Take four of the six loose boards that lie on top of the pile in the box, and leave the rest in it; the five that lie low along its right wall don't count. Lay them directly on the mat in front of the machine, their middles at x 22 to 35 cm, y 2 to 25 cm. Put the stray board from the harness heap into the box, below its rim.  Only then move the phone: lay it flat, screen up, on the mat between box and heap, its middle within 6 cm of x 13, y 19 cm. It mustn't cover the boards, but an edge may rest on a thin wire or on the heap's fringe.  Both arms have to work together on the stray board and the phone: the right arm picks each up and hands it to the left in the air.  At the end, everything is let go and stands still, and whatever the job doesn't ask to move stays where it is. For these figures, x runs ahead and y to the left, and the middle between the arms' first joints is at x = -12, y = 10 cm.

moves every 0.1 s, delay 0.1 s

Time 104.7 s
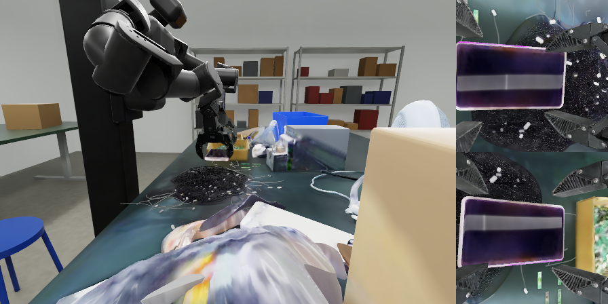C514 R490564471503587550600500495094e447485371 L491561494498596470400500504109e488475584

hold
hold
L502505501500502500500
L503509502
L501509504501502500500
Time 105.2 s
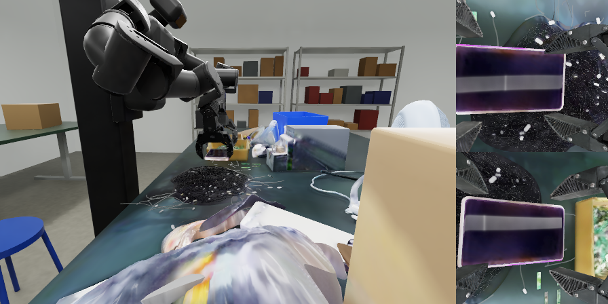C514 R490564471503587550600500495094e447485371 L492562494499595470400500506109e488475584

L499508503
L499506501
L498506500
L497506500e502497499
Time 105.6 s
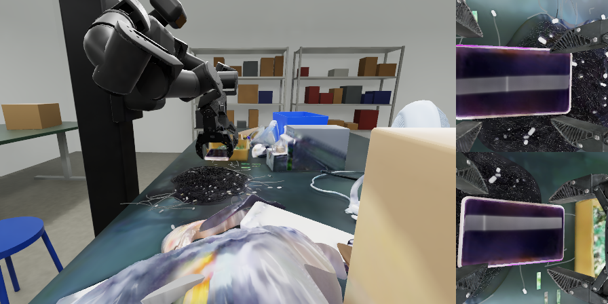C514 R490564471503587550600500495094e447485371 L493565495499596471400501507109e488475584

L496507500e502497499
L499506500
L500503499
L499501499500500501476
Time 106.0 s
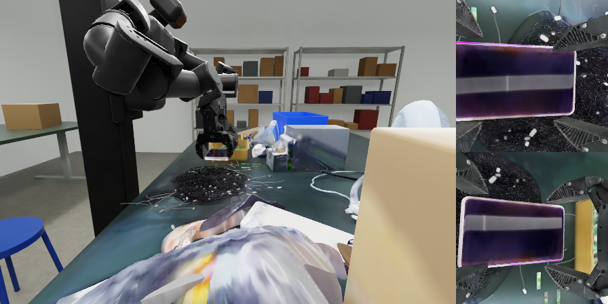C514 R490564471503587550600500495094e447485371 L493567495499596471400501507109e488474584

L498500499500500501476
L498500499500500500480
L499500499500500500488
L500500499500501500488
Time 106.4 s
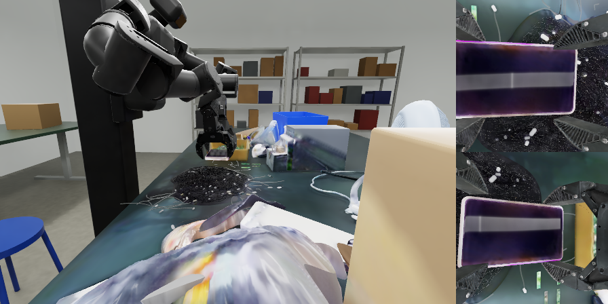C514 R490564471503587550600499495094e447485371 L492567495498596471400500506099e488474584

L500500499499501500488
hold
hold
hold
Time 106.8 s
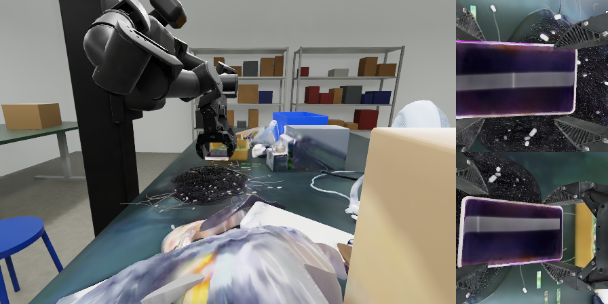C514 R490564471503587550600499495094e447485371 L492567495498596471400500507099e488474584

hold
R500500500500500500515
R500500500500500500515
R501494494500500500512 L496503504500495500490
R502489487499500500506 L491507509501490500490
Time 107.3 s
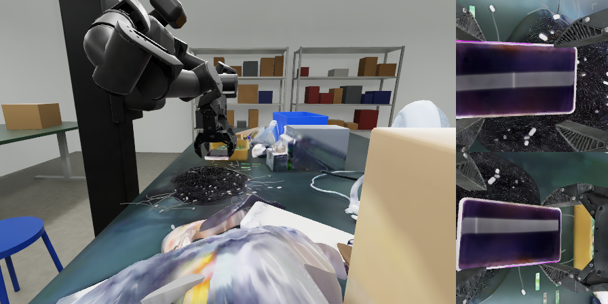C514 R489563471502586550600500496105e447485370 L492567495499595470400500506099e487475584

R504487483 L486507508501486501490
R505488482 L486504504500484501490
R505488481 L487503502500483501490
R505488481 L487504502500482501490
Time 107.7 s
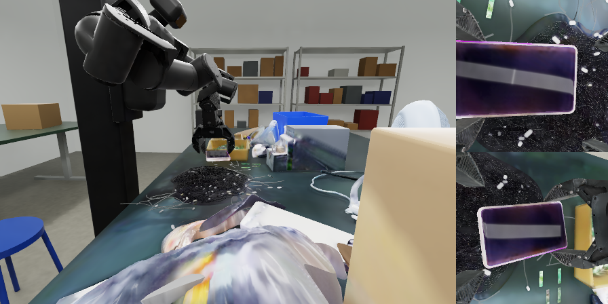C514 R489558466501586550600501496108e445479367 L488569497505596471401501486099e482482586

R505488482 L486504502500481501490
R506489481 L486504502500481502490
R506489481 L486505503501482502490
R505489481 L487505504501482501490
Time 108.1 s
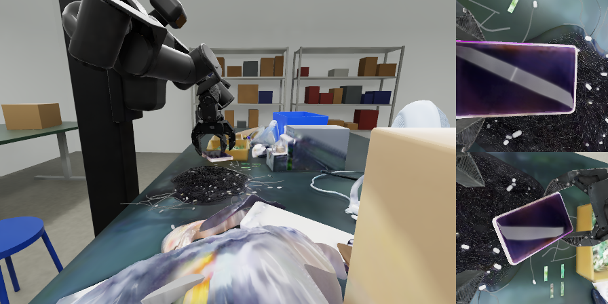C514 R490553460501586550600501496108e441472363 L483570498512596474409501460099e476489588

R505488481 L485505504500482501490
R506489480 L484506504500482502490
R505494487 L484506505500482502490
R504499493 L485506506501482502490
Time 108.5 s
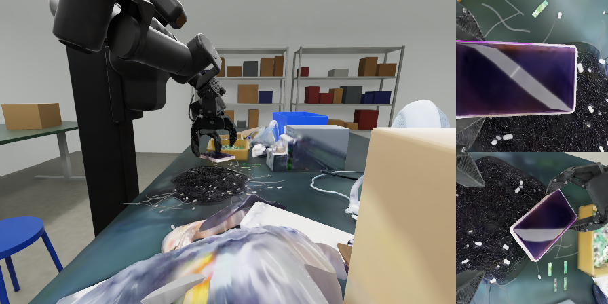C514 R491549454501586550600501496108e438466360 L480571499519596478423501436099e469493591

R503500497 L484506507501482502490
R503500497 L485506507500482501490
R503500498 L486507509500482502490
R503500498 L486507510500482502490
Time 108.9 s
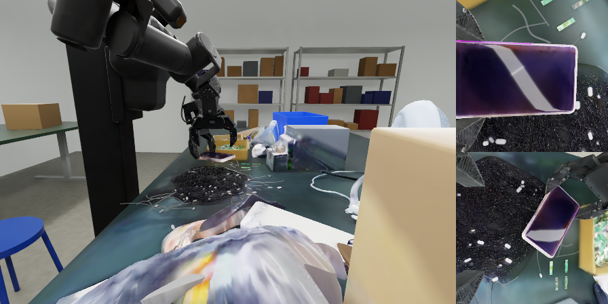C514 R491549453502587550600500496108e437465360 L476573501524596484443500418099e462497593

R502500498 L488507511500482501490
R501500498 L487508512500482502490
L488508515501483502490
L490508516501484501490
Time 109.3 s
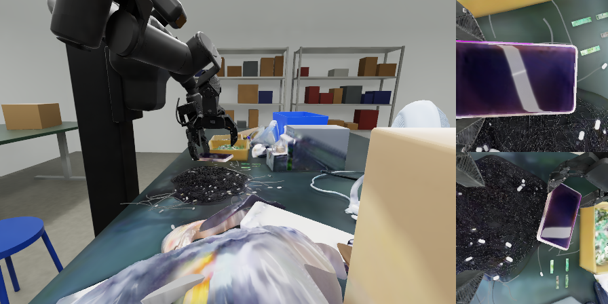C514 R491548452502587550600500496108e437465360 L472575506526596490467500406099e454500596

L491510517500487501490
L492510516500492502490
L494508514501495501490
L497508509501497500490
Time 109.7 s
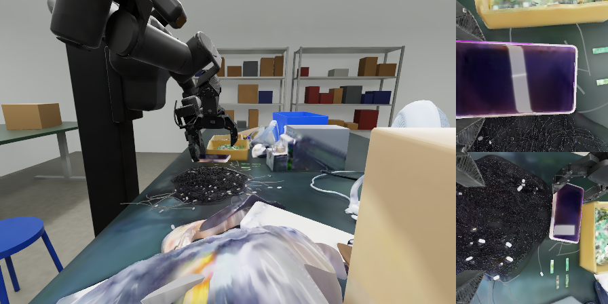C514 R491548452502587550600500496108e437465360 L470578512527596495482500402099e448499599

L496510506
L497509506
L497508505
L498507504
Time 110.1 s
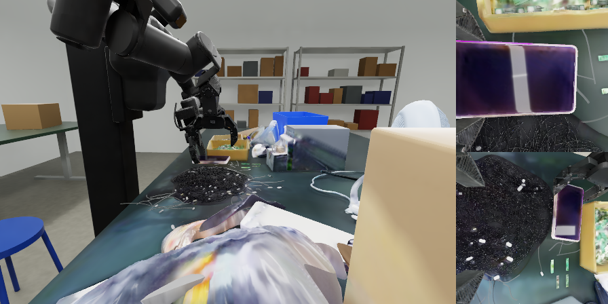C514 R491548452502587550600500495108e437465360 L470581514527596496484500401099e446499599

L497507504
L498506505
L497506505500499501490
L497504503
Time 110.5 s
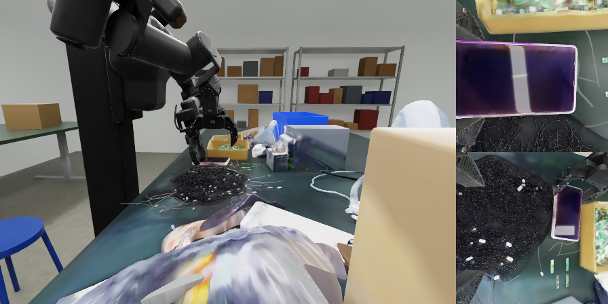C514 R491548452502587550600500496108e437465360 L469583515527596495484500401099e446498600

L498503502
L498502501
L498502501
L498501501
L498501501
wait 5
L500500500500500500514
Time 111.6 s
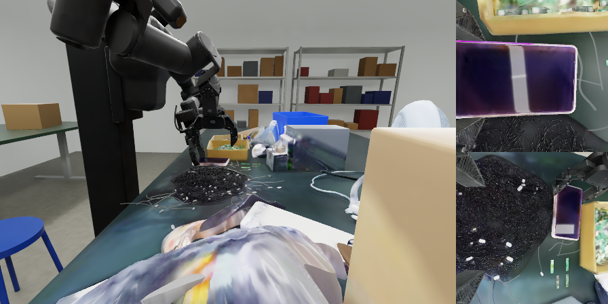C514 R491548452502587550600500496108e437465360 L469584516526596496485500401099e445498600

L500500500500500500511
L500500500500500500509
L500500500500500500505
L500488500
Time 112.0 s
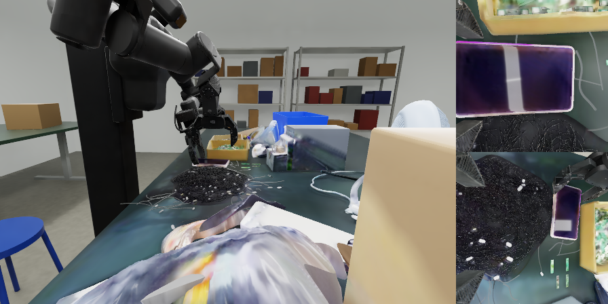C514 R491548452502587550600500496108e437465360 L469584516526596496485500401108e445498600

L500476500
L502467499
L503465499
L503462499
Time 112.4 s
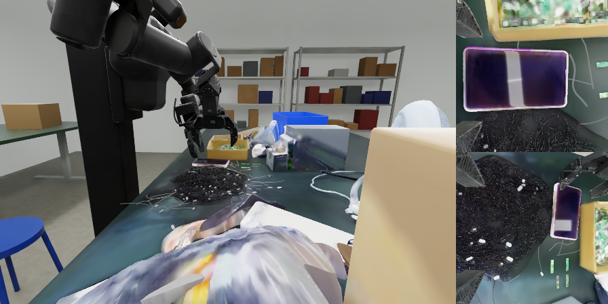C514 R491548452502587550600500496108e437465360 L468574516525597496485500401109e446496602

L503460499
L503476499
L503492499
hold
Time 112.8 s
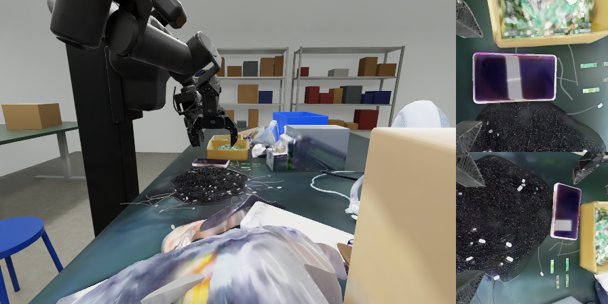C514 R491548452502587550600500496108e437465360 L468563515526596496485500401109e448493603

hold
hold
hold
hold
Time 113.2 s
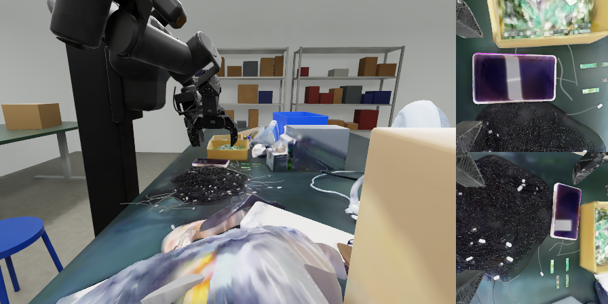C514 R491548452502587550600500496108e437465360 L469563516526596496485500401109e448493603

hold
hold
hold
hold
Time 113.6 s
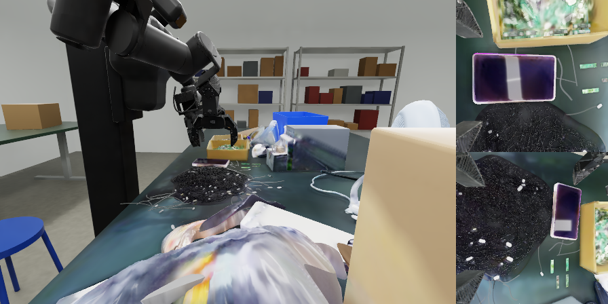C514 R491548452502587550600500496108e437465360 L469563516526596496485500401109e448493603

hold
hold
hold
hold
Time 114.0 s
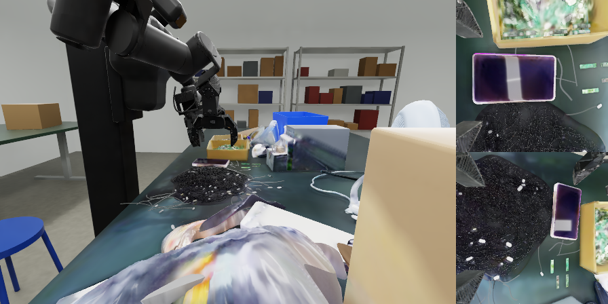C514 R491548452502587550600500496108e437465360 L469563516526596496485500401109e448493603

done
